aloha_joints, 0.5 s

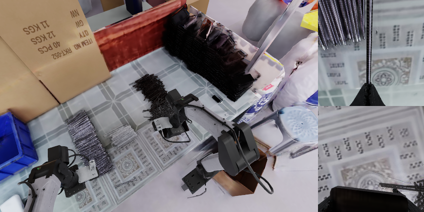R joints -5 81 54 -60 -24 -79, 244 -225 88, 10 40 -91, 96 -26 -1, 53. L joints -14 93 67 -65 0 81, 270 206 80, -1 1 -100, -99 11 1, 3. Camera 9 -16 861, 42 -30 -86, -57 -82 0
[-0.251, 1.624, 1.175, -1.128, -0.001, 1.414, 0.03, -0.079, 1.407, 0.947, -1.040, -0.417, -1.378, 0.56]

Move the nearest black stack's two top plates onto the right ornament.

[-0.251, 1.624, 1.175, -1.128, -0.001, 1.414, 0.00, 0.013, 1.508, 0.955, -0.988, -0.445, -1.425, 0.14]
